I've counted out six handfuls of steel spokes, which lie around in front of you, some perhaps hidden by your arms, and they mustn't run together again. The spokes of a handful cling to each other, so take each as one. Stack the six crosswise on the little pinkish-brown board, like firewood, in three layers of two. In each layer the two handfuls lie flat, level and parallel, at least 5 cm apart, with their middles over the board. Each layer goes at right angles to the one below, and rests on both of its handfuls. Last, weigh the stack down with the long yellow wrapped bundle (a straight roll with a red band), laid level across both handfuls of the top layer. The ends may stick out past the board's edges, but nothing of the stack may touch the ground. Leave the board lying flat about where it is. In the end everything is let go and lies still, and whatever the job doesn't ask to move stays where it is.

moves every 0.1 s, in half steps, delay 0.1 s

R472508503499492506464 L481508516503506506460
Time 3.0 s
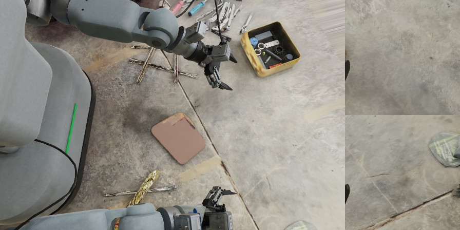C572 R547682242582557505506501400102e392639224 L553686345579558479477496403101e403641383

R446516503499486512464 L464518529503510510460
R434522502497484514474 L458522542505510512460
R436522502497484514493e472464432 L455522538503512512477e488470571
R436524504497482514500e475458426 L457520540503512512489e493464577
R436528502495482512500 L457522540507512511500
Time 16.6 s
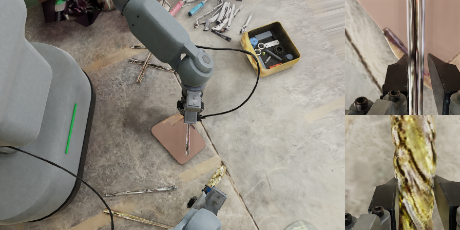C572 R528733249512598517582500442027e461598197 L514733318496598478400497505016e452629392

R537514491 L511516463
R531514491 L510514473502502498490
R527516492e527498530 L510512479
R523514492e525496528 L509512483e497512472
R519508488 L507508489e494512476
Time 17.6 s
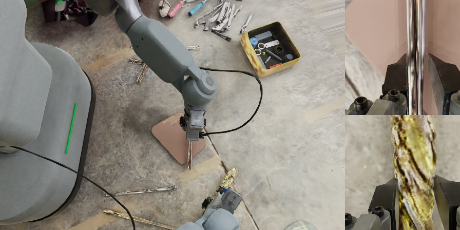C572 R537739249512598517582500442027e468601207 L516739308497598479400498506016e454632380

R501510494 L506508499
R500506496 L506502499
R500502496 L506498499
L506498499
L504498500
L504498500
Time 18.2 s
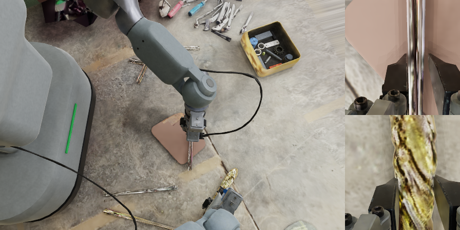C572 R538740248512598516581500442027e469602209 L516740308497598479400498506016e454633379

hold
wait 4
R500504500500500500526 L500502500500502500519
R500506500500500500526 L500504500500502500519
R500502500498500500522 L500500500500500500516
R496498500498500500506 L498498502500500500505
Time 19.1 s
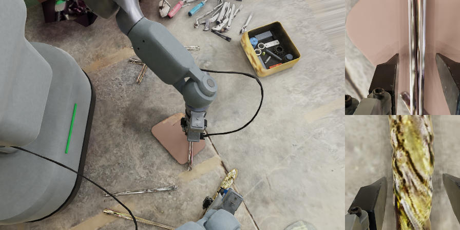C572 R538740248512598516581499442051e469601208 L517740307497598479400499507033e455632380

R496464500 L498476502
R498432498 L496460504
R488444503502506500500 L486464525500502500516
R465474515502510500500 L476476548500504500516
R443494515500512502500e481486468 L466492565502504502511
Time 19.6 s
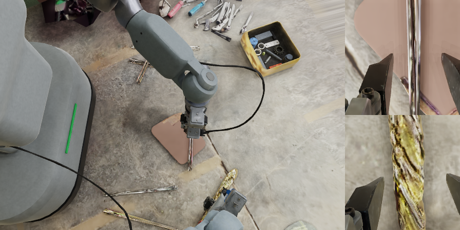C572 R536730248514598515579498438051e466596201 L515733313498598480400499508046e453631386

R441498513500514502500e481486470 L463494560e458498548
R445498509500512502500 L463494558498504502500e456498546
R447498509500514502500 L463496562498504502500
R443500509500514502500 L466496563500504502500
R443500513502514500500e484490479 L463496562500504502500
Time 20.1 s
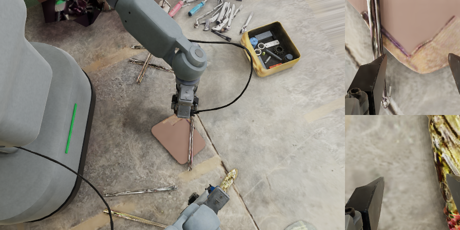C572 R524729249515598513570499428051e460595194 L508731329496598480401499511048e444628400

R445502511502514500500e490486483 L463496562500504502500
R446500507498512502500 L466498563500504500500
R447500509498514502500 L467498561498504500500
R443502511500514502500 L464500564498504502500
R443504511502514502500e489492487 L466500565500504500500
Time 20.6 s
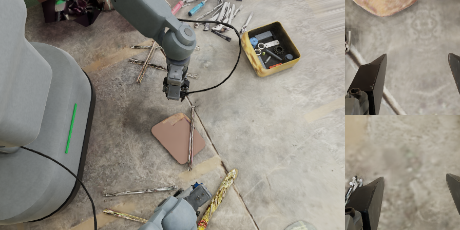C572 R512729251517598511559499419051e456594189 L500730345495598479401498515048e436622412

R447502509500514502500e495488490 L466500563500504500500
R448502505498512500500 L463500562500504502500
R446502507500514500500 L466500563500504502500
R438506508500514502500 L466500563500504502500
R445504511500514502500e489500493 L466502565500504500500
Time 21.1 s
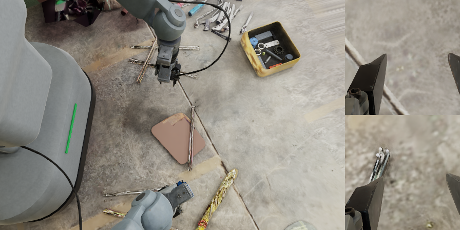C572 R500730253519598508547498412051e452595187 L492730361494598480402498519048e429614422

R447504511502514502500e493500495 L466502565500504500500
R446504507500512502500 L464504566
R444506505498514502500 L466504563502504502500
R440508507500514502500 L464504566
R445506509502514502500 L466506565500504502500
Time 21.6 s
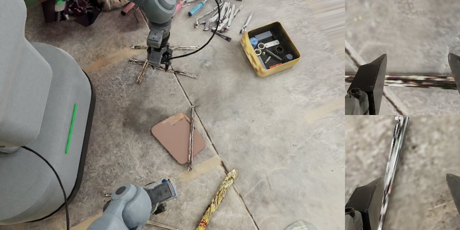C572 R488731255520598506535499406051e448596186 L484730377494598480403499523048e423606430

R444508505500514502500 L464508568
R448510507500514502500 L468510565500502502500
R452510506500512502500 L471510557502504502500
R464508503500508502500 L476508544
R466508503500508502500 L479510534
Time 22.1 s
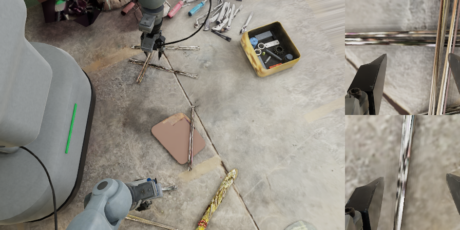C572 R478733256520598505524500403051e444600185 L478732390493598480404498527048e420599434

R470510501498510502500 L483510530500502500500
R468510503498508502500 L486508525
R478506506500506500500 L488506521
R482508504500506502500e484514501 L489508517500502502500
R484510501500508502500 L489510517
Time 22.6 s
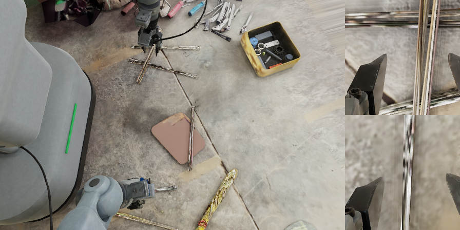C572 R473735257520598503517499401051e442603186 L476733395493598480404499528048e419597435

R484512499500510500500 L490510519502502502500
R486512499500510500500 L491512513
R488514501500508502500 L493514509500502502500
R492510499 L494508505
R494504499 L496504504
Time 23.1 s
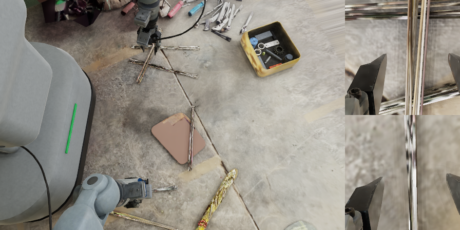C572 R471737257521598502510500400051e440605186 L475736397492598480405498530048e419598435

R496502498 L498502502
R496502498 L496502504
R496502498 L496502504
R496502498 L496502502
R496502500
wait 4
R498506498498500500490
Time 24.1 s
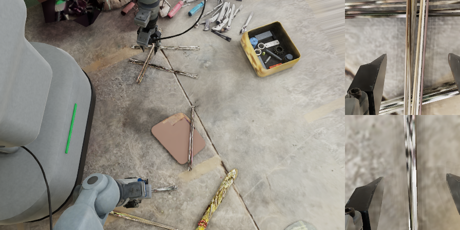C572 R471737257520598502510500400051e439606187 L474736398492598481405498530048e419598435

R498512498498500500490
R498514500500500500494
R500514500
R500514500
R500516502
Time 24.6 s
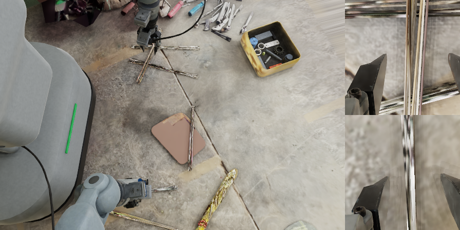C572 R471740256520598501510499400042e440607188 L474736398492598481405498530048e419598435

R498512502
R498510502
R500508502
R500508500
R500508500
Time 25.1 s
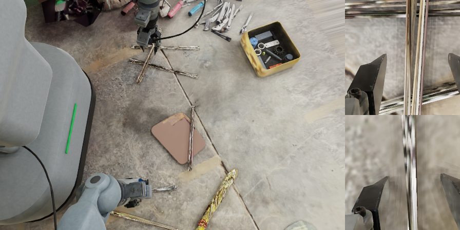C572 R471743256520598501509499400042e440608189 L474736398492598481405498530048e419598435

R500508502
R500500500
hold
R500498500
R500496500
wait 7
L500512502
L500526502
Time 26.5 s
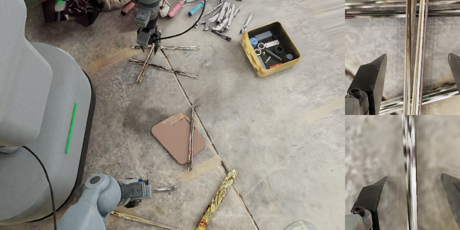C572 R471743256520598501510499400043e440608189 L474737398491598481405498530048e419599434

R498500502500500500489 L502526500500500498483
R498498504500500500489 L506518499500500498483
R498500502500500500461 L504508500500500500460
R500500502500500500466 L506502499500500500464
R500500500500500500479 L506498501500500498476
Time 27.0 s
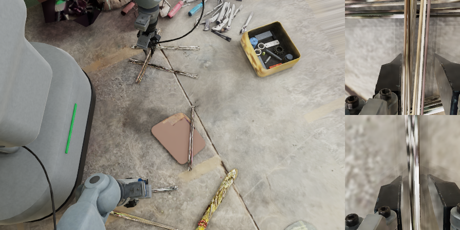C572 R470742257520598501510499400016e440608189 L474741398491598481405498530016e419601433

R500500500500500500485 L504498500500500498484
R500500500500500500485 L504498500500500498484
R500500500500500500485 L504498500500500500484
R500480500 L502480502
R500460500 L504460500
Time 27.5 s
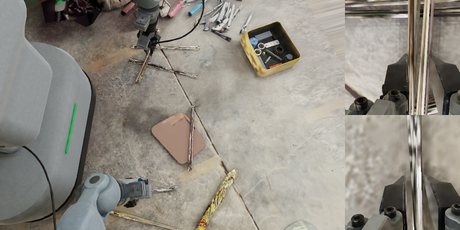C572 R470741257520598501510499400016e440607188 L474740398492598481405498530016e419599434

R500434502 L504434500
R503418506 L501418494
R503446510 L501448494
R503480510 L499484492
L493500495
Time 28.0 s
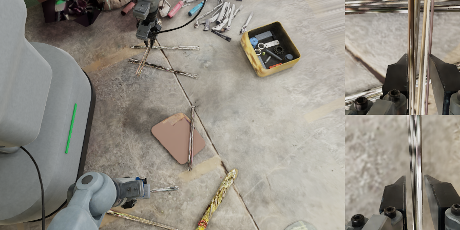C572 R471729257520598501510499400016e439601183 L475727398492598481405498530016e419591438

L498500496
L500500496
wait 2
L505496471
L511492443500496500490
L517494424
L518496428498496498490
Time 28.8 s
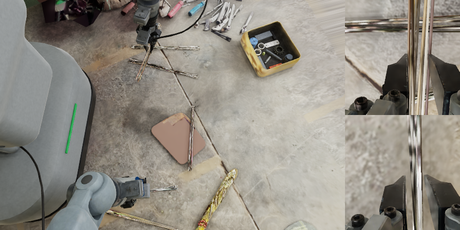C572 R470729257520598501510499400016e439601183 L476727389492598481404497528016e419594436

L520498430
L520500430500496500490
L520500428
L520500430498496498490
L520502432
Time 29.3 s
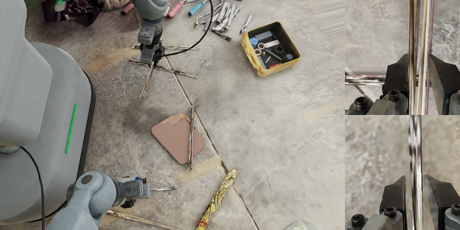C572 R470729257520598501510499400016e439601183 L480727372493598480403498524016e422604431

L518504432500496498490
L518502430500496500490
L516502430500496500490
L520504432
L518506432500496500490
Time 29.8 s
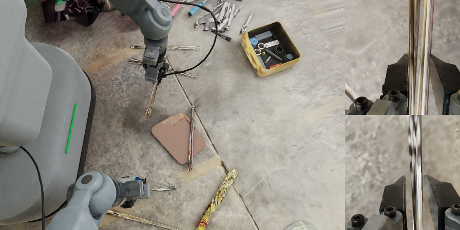C572 R470729257520598501510499400016e439601183 L483728354494598480402498520016e426614423

L520506434500494500490
L520506436
L518508436500496498490
L518510436500494498490
L516512436
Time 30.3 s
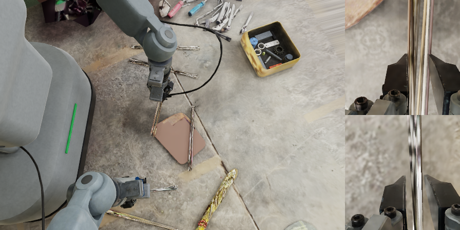C572 R470729257520598501510499400016e439601183 L487730336495598479401498515016e430624412

L518510436500496500490
L518512436500494500490e511540441
L518514436e506540437
L515516440500494500490
L514518455
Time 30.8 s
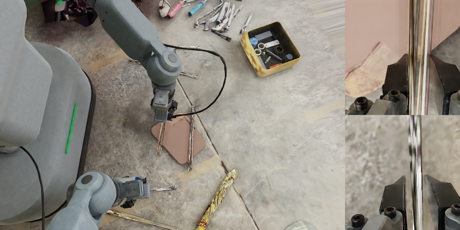C572 R470729257520598501510499400016e439601183 L491733319496598479401498511016e434632399

L515514465
L512514473502496500490
L510514479e491520463
L509512483e485520463
L503508488
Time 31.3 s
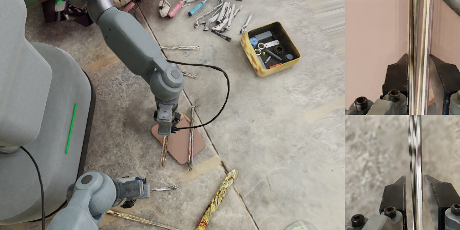C572 R470729257520598501510499400016e439601183 L493736311497598479400499510016e435637390

L503510494500496500490
L503510494
L503512494500496500490
L504514496e484512475
L504514498e482514474
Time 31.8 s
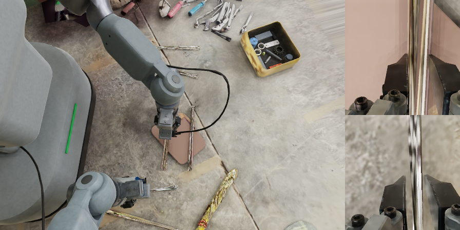C572 R470729257520598501510499400016e439601183 L495738309498598479400499507016e433638386

L498508498
L500504504
L500502504
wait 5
L500502500500500500519
L500504500500500500519
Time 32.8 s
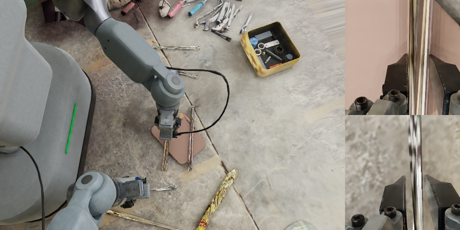C572 R470729257520598501510499400016e439601183 L494740309497598479400498507017e431640384

L500502500500498500516
L502496498500498500506
R511496513 L502474498
R522490526500504500490 L502454498e488502501
R533490537 L502460524498488498516e465502511
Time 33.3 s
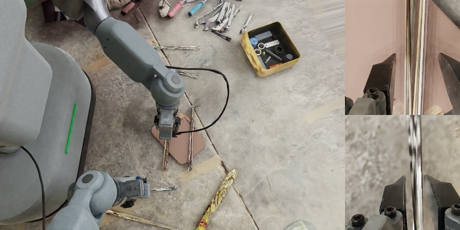C572 R472728259519598501509499400016e440602185 L494736310497598480400498506034e429640385

R535494535502504498490 L496474543496476498515
R535498533 L492488565496470500511
R535500533500504500490 L496490563494470501500
R535500535 L496494565496470498500e426502505
R535500533500504498490 L494494565498470498500e423504491
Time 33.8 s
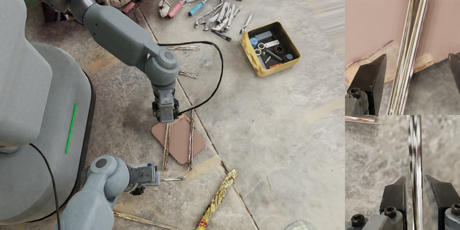C572 R479727268519598501506500400016e445607191 L494732325503597477402499482049e416639390

R535502533e513524529 L489494559494470501500
R535502533500504500490 L494494565496470498500
R531504533 L496496569498468498500
R531504533500504498490 L492498565496468498500e435500474
R533504531 L496498567496470498500e436502464
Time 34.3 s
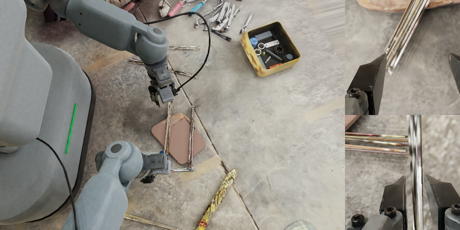C572 R487727276520598500502500400016e450611198 L492731341511596475410499456049e400638389

R533504533500504500490 L492500563496470500500
R535506533498504500490 L496498567498470498500
R537506533500504498490 L494500565496468496500
R533506533500504500490e509520533 L494502565496468496500e459498468
R533508529500504500490e507522535 L494504567498470498500e465500465
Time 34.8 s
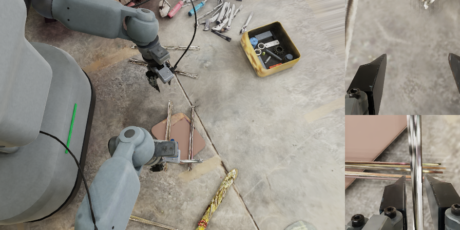C572 R495728284520598499499499400016e454616206 L491731358519595476426498433049e388638383

R531510533500504500490 L496504567498470498500
R529512532500504500490 L494504567498470496500
R529512530500504500490 L492510563498472498500
R524512524 L493510553498476498500
R522510518500504498490 L496508541498480498500
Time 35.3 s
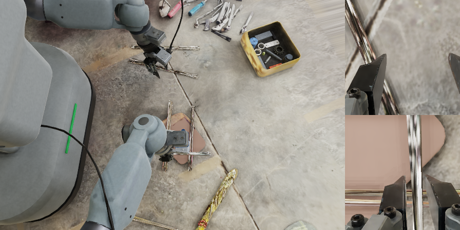C572 R501731292519598499496499400016e457619215 L490733374527594480444499417049e382637376

R520512520 L495510531498480498500
R518514520 L498510526498480498500
R516514519500502500490 L496510520498482498500
R511510511 L497506514500488500500e494498501
R507510509 L497508510500486500500e494498499
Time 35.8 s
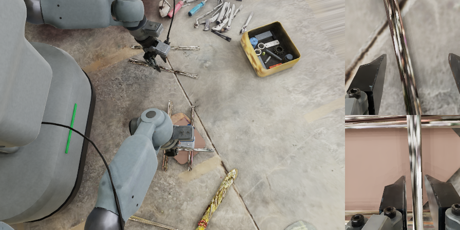C572 R505733296520598498494499400016e458621220 L490735381532593483458498409049e381638371

R505512508500502500490 L499508510500484498500
R505514510 L495512507498480498500
R505514508500502500490 L497512508498482498500
R503514506 L498514504498484498500e497500490
R502510504 L500508502500490500500e498498502
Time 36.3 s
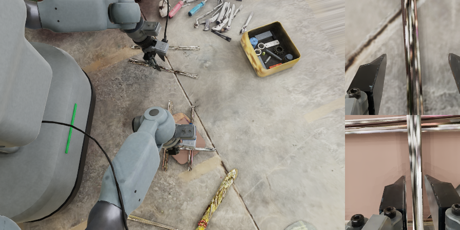C572 R506736297520598497493499400016e459622223 L490737383536592488472498404049e380638367

R500504504 L496504498
R500502504e492506501
R500500504e492506501
hold
hold
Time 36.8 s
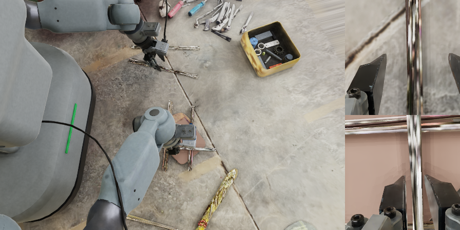C572 R506737297520598497492499400016e458623224 L489737383535593489473498404049e380638367

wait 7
R500504500500500500519 L500514500
R500504500500500500519 L502528502
R498504500502500500516 L500528498498500500482
R498502502502500500505 L500522496498500500482e502498520
L500512498500500500460e500496520
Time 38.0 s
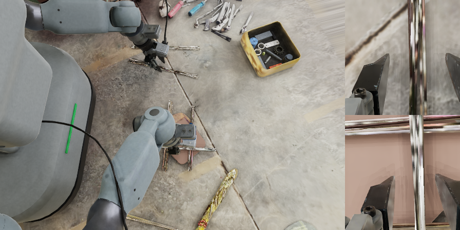C572 R506737297520598498493499400034e458623224 L490742383536592488473498404035e381638368

L494508501500502500464
L494506499498500500477
L494504499498500502484
L494504499500500502484
L494504499500500502484
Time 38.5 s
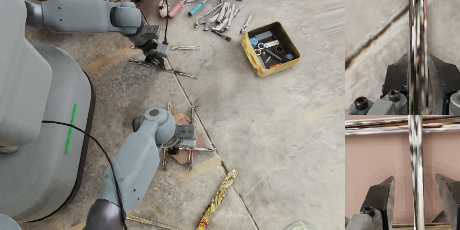C572 R506737297520598498492499400034e458623223 L490742384536592488473498404016e380638370

R500480500 L496484498
R500460500 L496464498
R502434476 L510432475
R502416452 L522412452
R503446464 L522438458e501510422
